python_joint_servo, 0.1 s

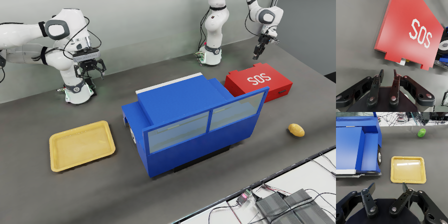R joints -99 79 141 -159 -57 91 69, 313 -417 334, 34 0 -94, 0 -100 0, 84. L joints 34 -11 22 -158 -23 132 50, 241 740 125, 16 -39 -91, 34 -84 42, 33. Camera 1335 -459 1077, -64 29 -71, 41 91 0
right.servo_j([-1.723, 1.378, 2.457, -2.780, -0.994, 1.587, 1.202])
right.gripper.move(0.084)
left.servo_j([0.596, -0.194, 0.376, -2.764, -0.397, 2.297, 0.881])
left.gripper.move(0.033)

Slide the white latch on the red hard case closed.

right.gripper.move(0.085)
left.servo_j([0.613, -0.104, 0.490, -2.728, -0.610, 2.199, 1.049])
left.gripper.move(0.000)
